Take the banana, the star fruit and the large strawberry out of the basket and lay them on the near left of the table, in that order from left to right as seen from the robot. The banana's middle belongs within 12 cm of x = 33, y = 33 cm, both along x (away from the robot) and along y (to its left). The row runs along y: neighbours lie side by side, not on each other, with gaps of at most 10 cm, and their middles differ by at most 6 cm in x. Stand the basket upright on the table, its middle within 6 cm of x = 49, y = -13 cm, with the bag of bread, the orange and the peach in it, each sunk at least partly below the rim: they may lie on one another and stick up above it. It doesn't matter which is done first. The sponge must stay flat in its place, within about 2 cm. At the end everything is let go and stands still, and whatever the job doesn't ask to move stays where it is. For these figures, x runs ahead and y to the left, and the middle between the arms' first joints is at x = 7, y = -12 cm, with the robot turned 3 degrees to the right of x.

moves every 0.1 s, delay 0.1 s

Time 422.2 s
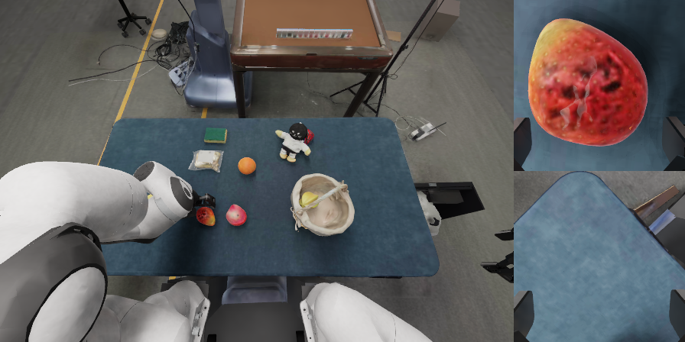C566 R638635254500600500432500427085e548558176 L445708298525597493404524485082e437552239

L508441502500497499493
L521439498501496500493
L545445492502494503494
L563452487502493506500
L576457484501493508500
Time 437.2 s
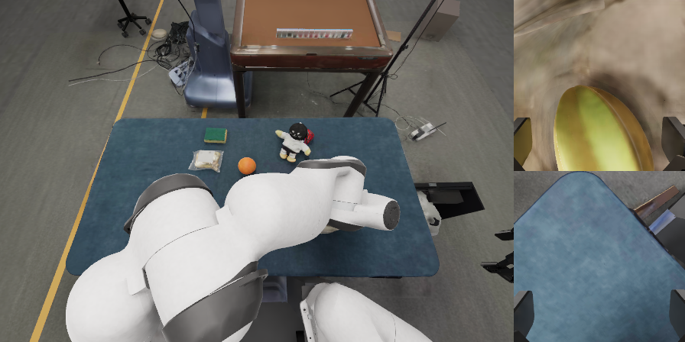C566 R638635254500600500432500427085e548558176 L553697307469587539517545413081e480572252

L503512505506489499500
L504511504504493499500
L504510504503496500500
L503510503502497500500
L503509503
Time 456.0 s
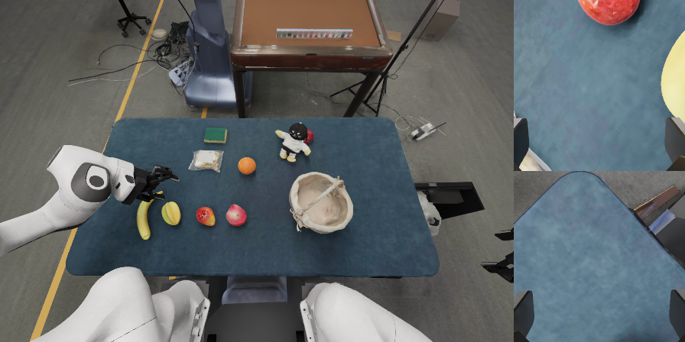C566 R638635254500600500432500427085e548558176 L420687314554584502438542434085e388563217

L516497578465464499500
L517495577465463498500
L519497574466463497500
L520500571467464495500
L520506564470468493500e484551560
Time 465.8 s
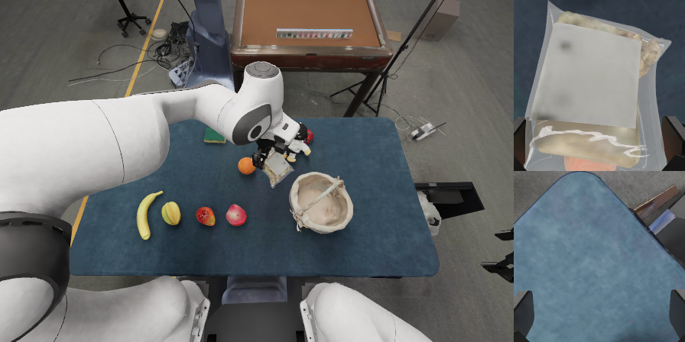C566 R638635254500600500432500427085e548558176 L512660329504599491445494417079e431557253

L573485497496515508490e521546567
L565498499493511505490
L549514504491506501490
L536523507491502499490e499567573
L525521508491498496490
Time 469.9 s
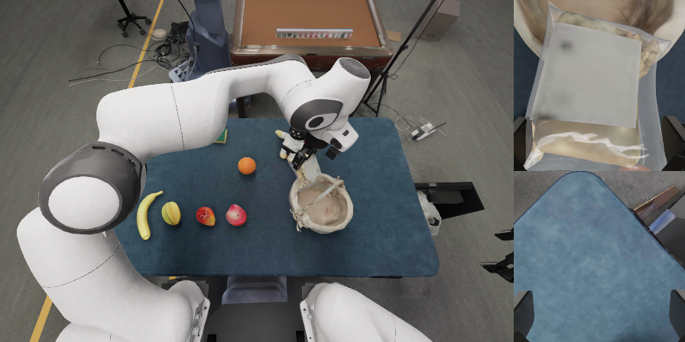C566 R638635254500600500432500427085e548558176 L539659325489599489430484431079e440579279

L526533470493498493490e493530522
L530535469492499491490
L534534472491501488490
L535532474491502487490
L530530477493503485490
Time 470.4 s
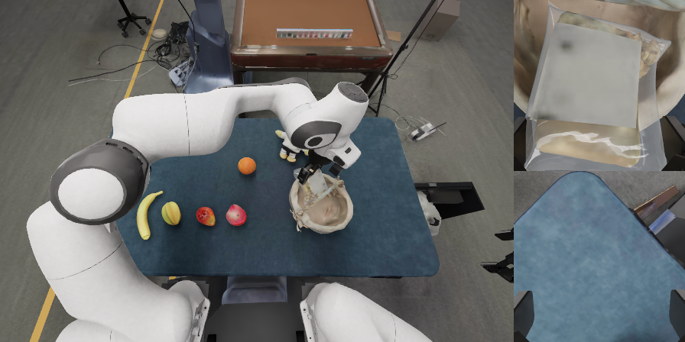C566 R638635254500600500432500427085e548558176 L546670315496599484427486433079e438584283

L526528480495504484490e479545526
L519528483497505485490e476544524
L513528484498504486490
L510526488498502488490
L508525490499500490490
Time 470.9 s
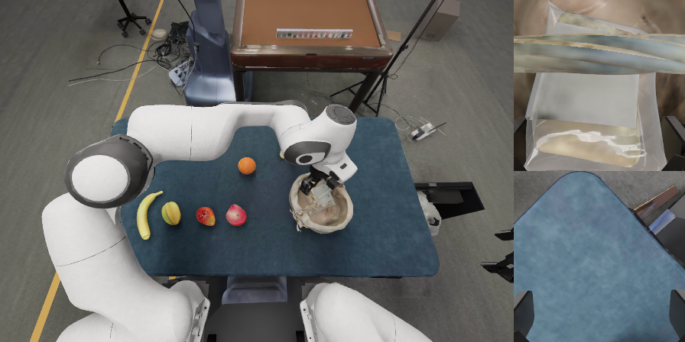C566 R638635254500600500432500427085e548558176 L551680310505598484422494438079e435591287

L507522492499499491490e481534514
L506522493500498492490e483533513
L506521494500498493490
L506520494499498493490
L506514496498498494490
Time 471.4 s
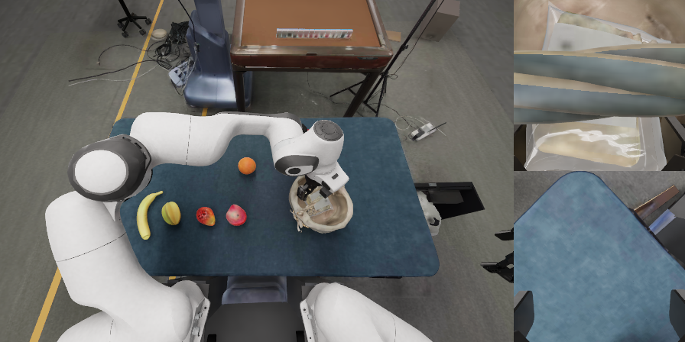C566 R638635254500600500432500427085e548558176 L551688308511599487420501440079e431596290

L506508497498497495490
L506504499498497496490
L507502499498497496490e492521507
L507501499498497496490e492521507
L507501499498497496490
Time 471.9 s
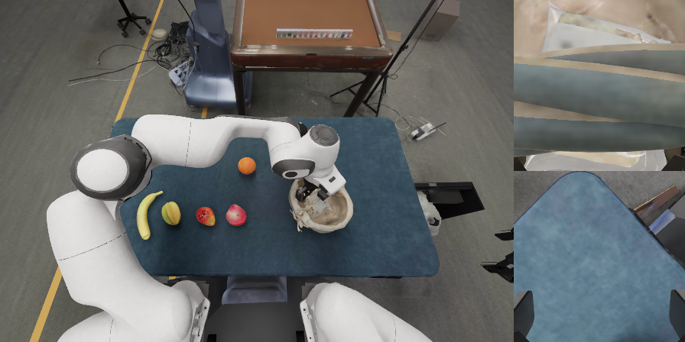C566 R638635254500600500432500427085e548558176 L550690308512599488420502440079e429599291

L507501497497498496514
L505500496496499497506
L504501496497499498506
L502501497
Le498511503
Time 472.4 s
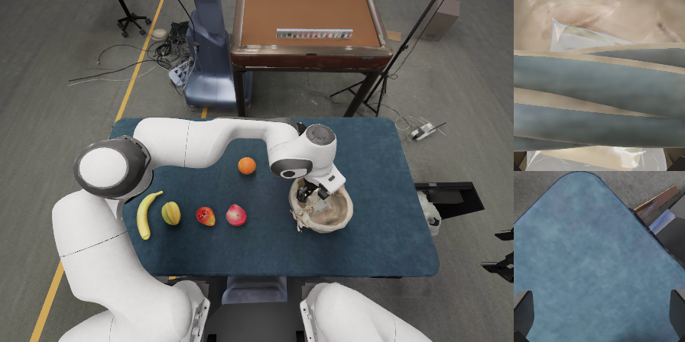C566 R638635254500600500432500427085e548558176 L552690307517598486422504438085e428603292

Le500507502
hold
hold
L499501503
L500501503
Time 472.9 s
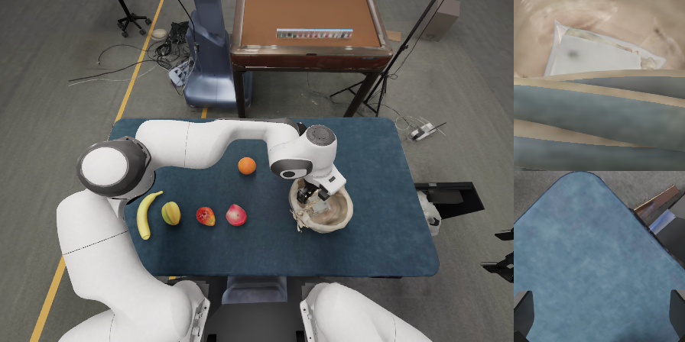C566 R638635254500600500432500427085e548558176 L552691306516598485422503438085e427605293

L500500503
hold
hold
hold
hold
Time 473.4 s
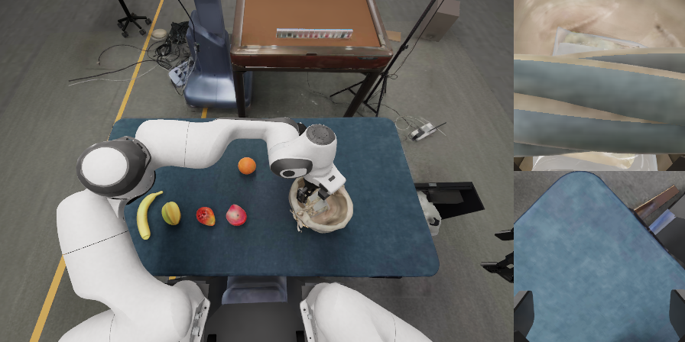C566 R638635254500600500432500427085e548558176 L552690307516598486422503438085e427605293

hold
L501493501499500501500
L502486502498500502500
L503474504496500504500
L504465504494499505500
L502454506494498506500
L499447509496497507500e513480494
L487446514500498507500e505474490
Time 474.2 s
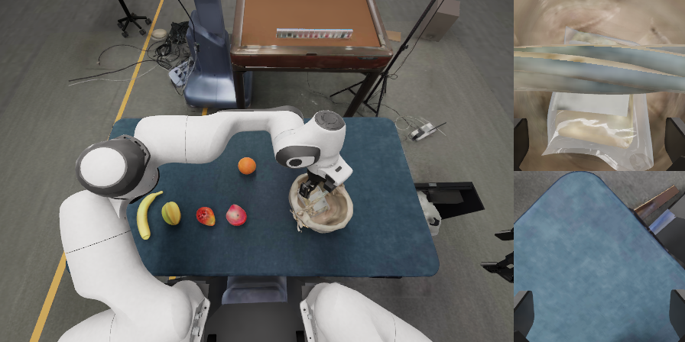C566 R638635254500600500432500427085e548558176 L552679310511598482424496435085e428603292

L477447517503499507500
L457464523505506506500
L438479529507513504500
L422494535507520502500
L412504536507524501500
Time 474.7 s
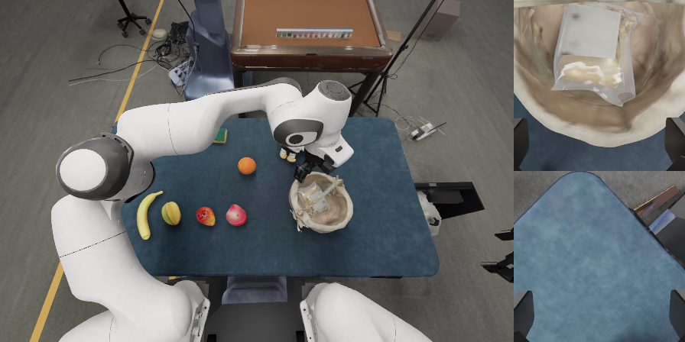C566 R638635254500600500432500427085e548558176 L540666321505599486420496441085e423599289

L408510535508527500500
L410511532508528500500
L414511529508529500500
L420510528507529500500
L430512523506527500500e454500475
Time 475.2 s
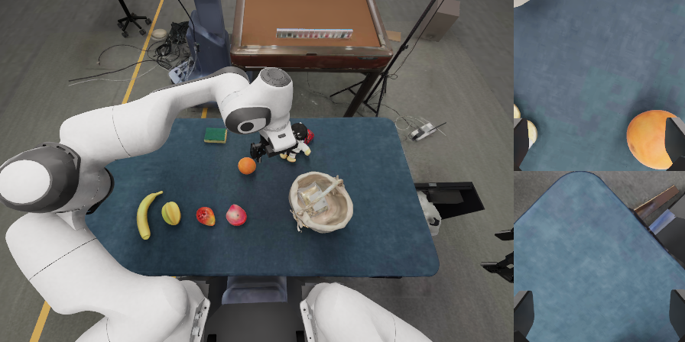C566 R638635254500600500432500427085e548558176 L508670337501600494406499466085e403598284

L439515520505525500500e461503478
L459524511503519499500
L475534505502515498500
L492536498501510498500
L502534493500507497500
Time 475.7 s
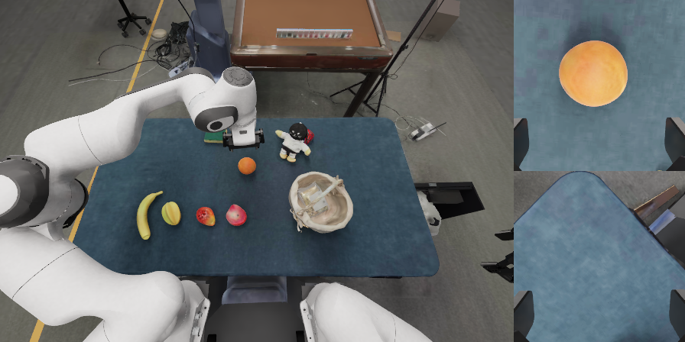C566 R638635254500600500432500427085e548558176 L486677347497600500401497489085e391600278

L506523491500505497500
L506512493500504497500
L506506495501504497500
L505503496501503498500
L504503496501503498500
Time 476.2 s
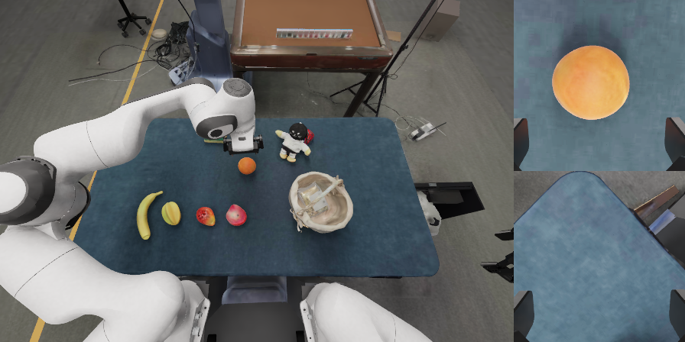C566 R638635254500600500432500427085e548558176 L486682346498600499400498491085e390603278

L504503495500503498500
L502503496500503498500
L500503497
L498503498
L497501499
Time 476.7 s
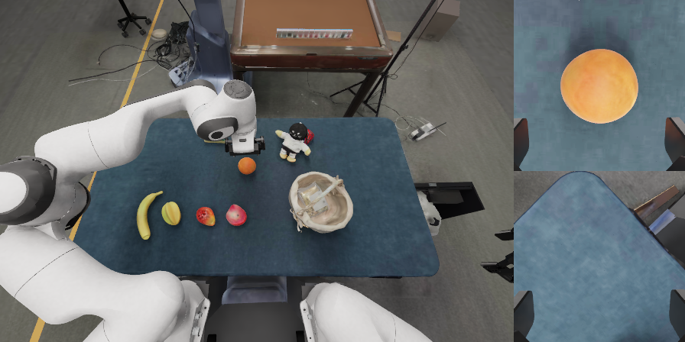C566 R638635254500600500432500427085e548558176 L488683345500600500400500494085e390603278

L497500500
L498499500
hold
hold
hold
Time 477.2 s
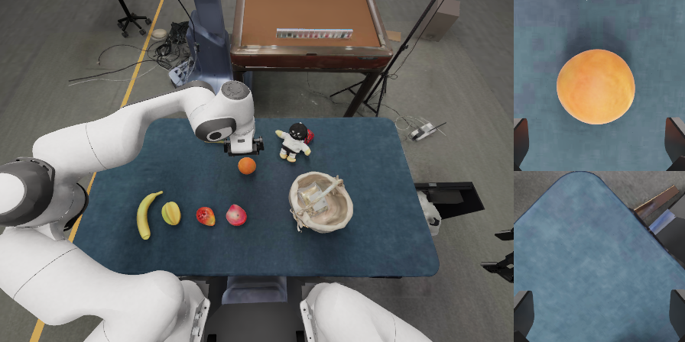C566 R638635254500600500432500427085e548558176 L487683345501600500400501494085e389603278

hold
L501505499500496501500
L501511499500493501500
L502526498500487501500
L503540497500481501500
L503549498501484501500
L504551499501489501500
L506545500500494500500
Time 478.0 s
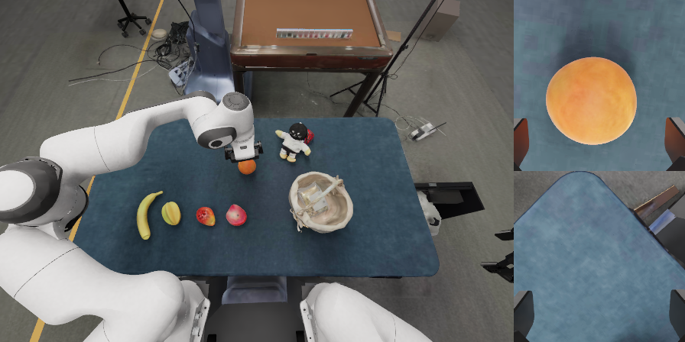C566 R638635254500600500432500427085e548558176 L486693344500600500402500480085e389605278

L507539501500496500500
L507530502500497500500
L507525504500497500500
L507516505500496500500
L506510506501496500500
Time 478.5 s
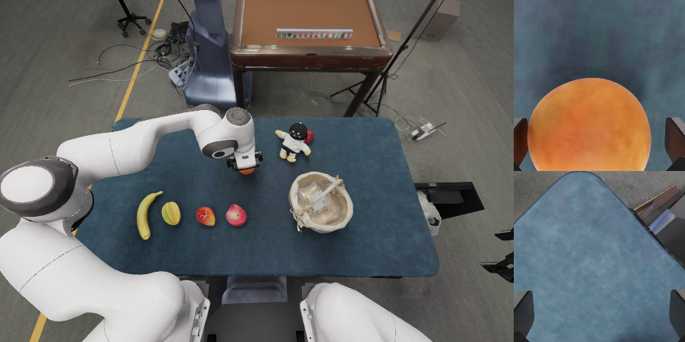C566 R638635254500600500432500427085e548558176 L486706342500600499402500479085e390609280

L506505507501496500500
L505504508501497500500
L505504507501497500500
L505504507501497500500
L505504506
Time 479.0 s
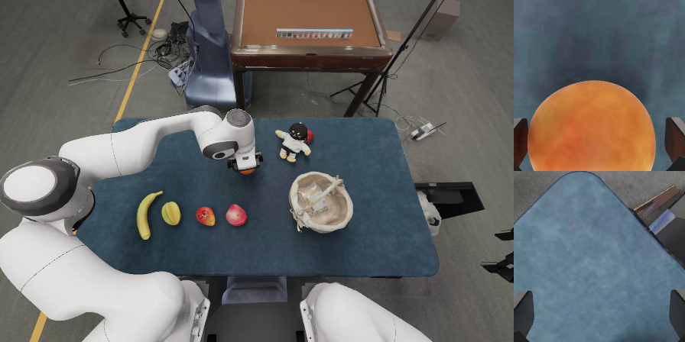C566 R638635254500600500432500427085e548558176 L487707343500600500403500478085e390610281

L504504505
L502503503
L500502501
hold
L498499499
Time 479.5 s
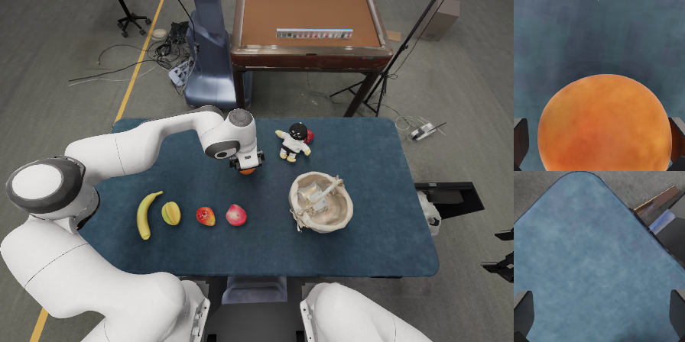C566 R638635254500600500432500427085e548558176 L488708344501600500403501476085e391612282

L498498499
L498498499
L498498499
L498498499
L498498499
L498498499
L498498499
L498498499
L499498500
L499498500
L499499500
L498499499
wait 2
L499499499500500501460
L499499499500500501460
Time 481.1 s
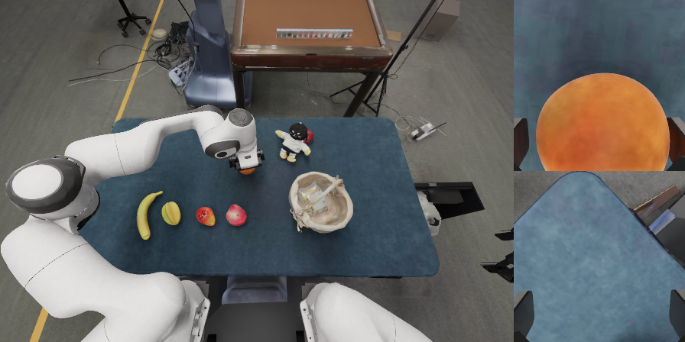C566 R638635254500600500432500427085e548558176 L488708344500600500403500476084e391612282

L499499499500500500460
L500500499500500500460
L499501499500500500460
L500501499500500500460
L500501499500500500460
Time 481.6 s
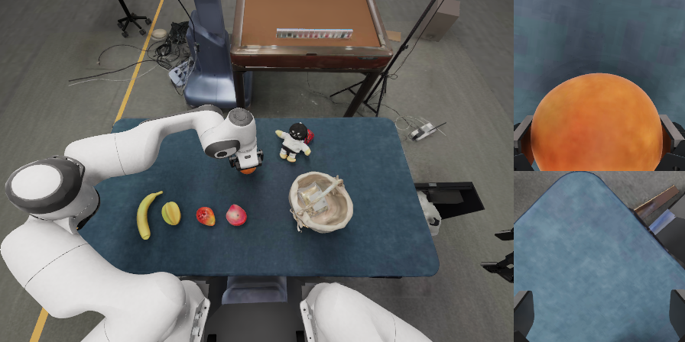C566 R638635254500600500432500427085e548558176 L488707344500600500403500476070e391612282

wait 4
L499493500
L499485500
L499465500
L500447500
L509436493498498499490
L518433488497496499490
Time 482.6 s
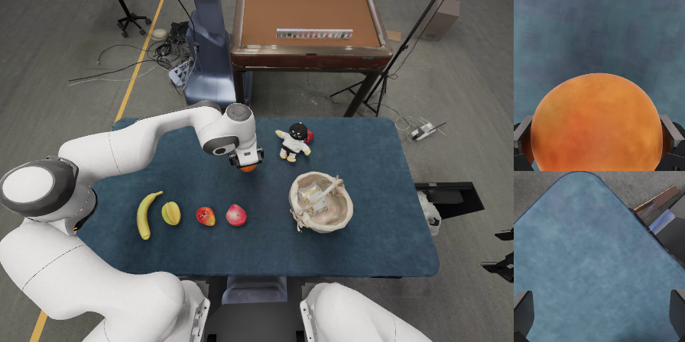C566 R638635254500600500432500427085e548558176 L489697344503600500403502474070e390609281

L538440477494492496490
L556449468491487493490
L569457462488485491490
L577461460486484490490
L580461461485483490490
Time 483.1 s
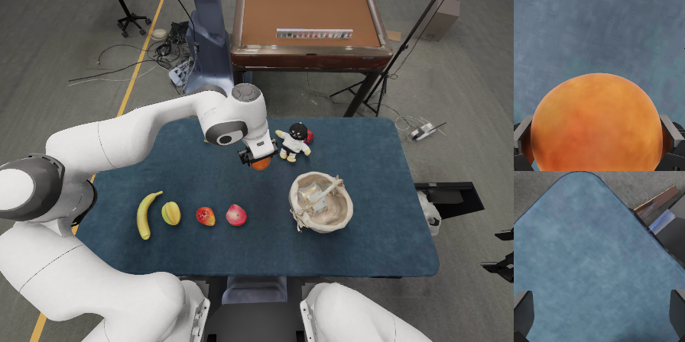C566 R638635254500600500432500427085e548558176 L507678333513599492409508460070e395603281

L583460465485483489490
L581463470485483489490
L578467472485484489490
L569482475485486489490
L563494477485488490490e530515516
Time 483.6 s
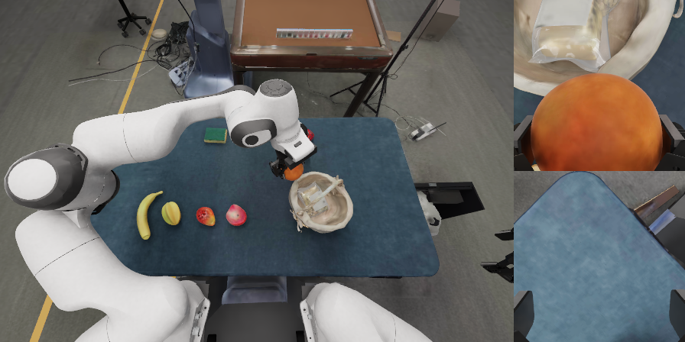C566 R638635254500600500432500427085e548558176 L532667320525595482419510442070e405603286

L549510480485492490490e521522515
L538522483486495490490
L529527486488497490490
L526526485488498490490
L525523483488499490490
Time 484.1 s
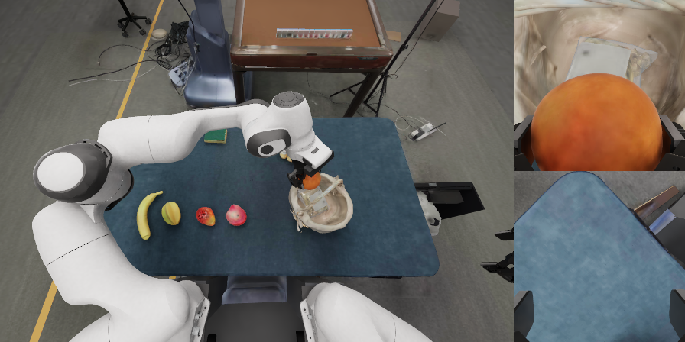C566 R638635254500600500432500427085e548558176 L546673313534591475425509434070e412606290

L525521481489499490490
L525519481491500491490
L525518482492500491490
L525517483493500491490
L524516485494500492490
